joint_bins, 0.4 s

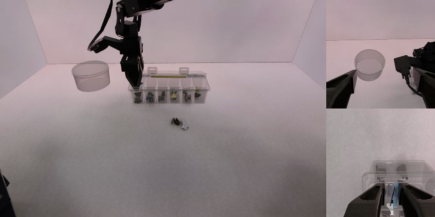R joints 42 56 -40 -2 73 -46, 411 97 60, 1 0 -100, 100 1 1, 14. L joints -5 -55 61 -5 19 0, 270 268 335, 90 -12 -42, -9 -99 10, 69. Camera -101 11 337, 81 1 -59, 1 -100 -1

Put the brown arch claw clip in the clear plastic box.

128 130 125 129 130 128 108 128 128 128 128 128 128 255
